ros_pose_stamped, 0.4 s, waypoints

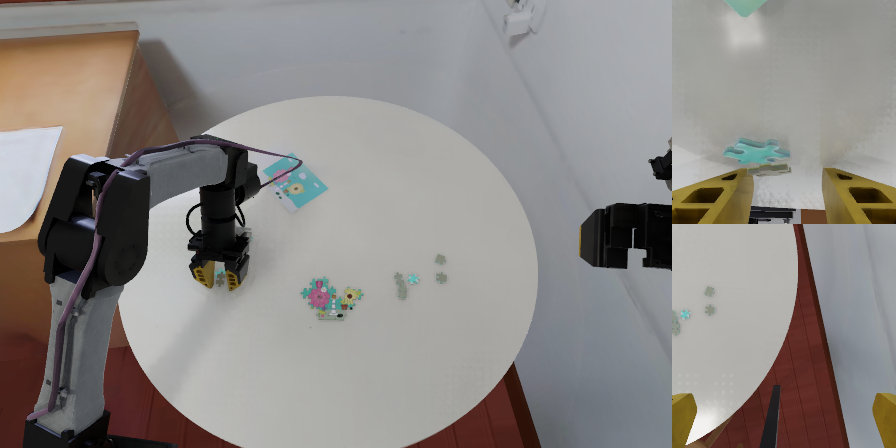R 269 -356 303, 47 -1 -88, 0 -100 1, 94. L 303 207 13, -52 1 -85, -2 -100 -1, 35. Camera -14 -44 704, 56 7 -82, 12 -99 0
right_pose: {position: {x: 0.2692, y: -0.3564, z: 0.3030}, orientation: {x: 0.970, y: 0.002, z: 0.241, w: 0.005}}
right_gripper: {position: 0.0944}
left_pose: {position: {x: 0.3033, y: 0.2069, z: 0.0132}, orientation: {x: -0.962, y: 0.008, z: 0.271, w: 0.005}}
left_gripper: {position: 0.0348}

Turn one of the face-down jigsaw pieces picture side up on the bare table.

left_pose: {position: {x: 0.3143, y: 0.2101, z: 0.0271}, orientation: {x: -0.967, y: 0.010, z: 0.254, w: -0.001}}
left_gripper: {position: 0.0344}
